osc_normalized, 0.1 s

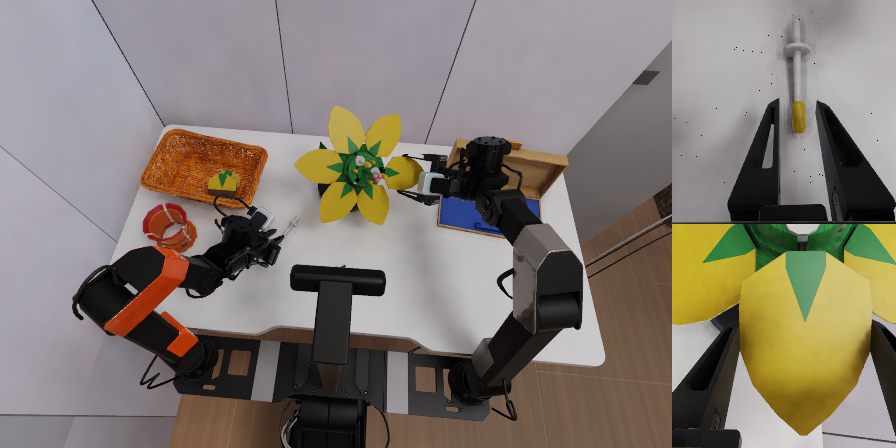R 387 -125 206, 39 84 -37, 74 -5 67, 73. L 291 164 39, 68 -39 -62, -50 -87 0, 22. Camera -106 -4 889, 46 2 -89, 8 -100 1

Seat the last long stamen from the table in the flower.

[0.016, 0.009, -0.013, 0.000, 0.000, 0.000, -0.24, 0.012, -0.001, -0.039, 0.012, 0.000, 0.007, 0.56]
